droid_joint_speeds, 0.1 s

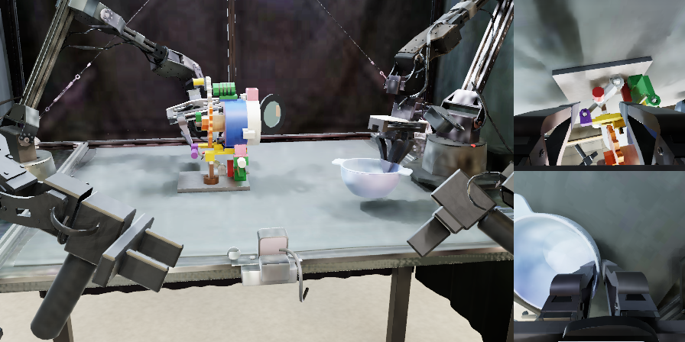R joints 25 -26 58 2 47 -98, -91 -278 77, -9 15 -99, 52 -84 -17, 4. L joints 41 31 -2 -38 89 -35, 149 95 78, -71 -13 -70, -1 -98 18, 44. Camera -1022 106 369, 95 -11 -30, -12 -99 0

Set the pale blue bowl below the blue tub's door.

[-0.42, 0.11, -0.07, 0.01, 0.00, -0.10, 1.00, 0.00, 0.00, 0.00, 0.00, 0.00, 0.00, 0.27]
